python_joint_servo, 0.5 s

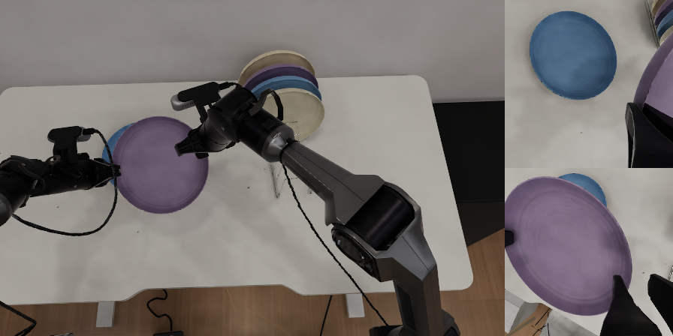R joints 42 119 -106 2 56 16, 374 50 253, 23 29 -93, 44 -88 -17, 29. L joints 6 91 -46 -52 34 49, 347 246 205, 41 -40 -82, -13 -92 38, 3. Camera -9 -33 994, 41 -1 -91, -4 -100 -1
right.servo_j([0.739, 2.082, -1.846, 0.033, 0.983, 0.285])
right.gripper.move(0.029)
left.servo_j([0.101, 1.584, -0.797, -0.910, 0.592, 0.848])
left.gripper.move(0.003)

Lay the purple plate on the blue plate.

right.servo_j([0.529, 1.712, -1.065, -0.286, 0.233, 0.156])
right.gripper.move(0.030)
left.servo_j([0.199, 1.972, -1.163, -0.630, 0.745, 0.414])
left.gripper.move(0.000)
